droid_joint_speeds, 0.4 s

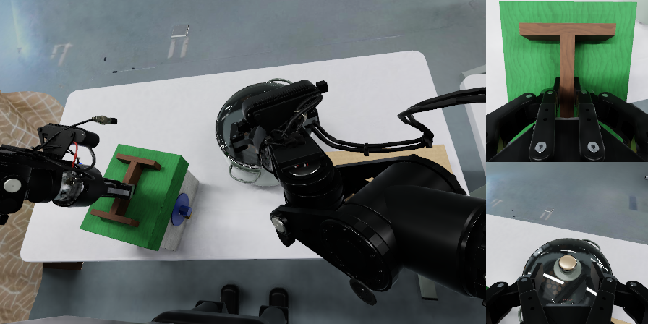R joints 120 -39 -43 118 -45 -17 -28, 455 -125 286, 78 30 -55, 36 -93 0, 65. L joints -131 23 55 -117 8 -9 22, 324 182 184, 26 -3 -96, -15 -99 -1, 20. Camera 166 -195 726, 38 20 -90, 10 -98 -18

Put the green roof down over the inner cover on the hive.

[0.00, 0.00, 0.00, 0.00, 0.00, 0.00, 0.00, 0.24, 0.00, 0.00, 0.03, 0.00, 0.01, 0.01, -0.05, 0.54]
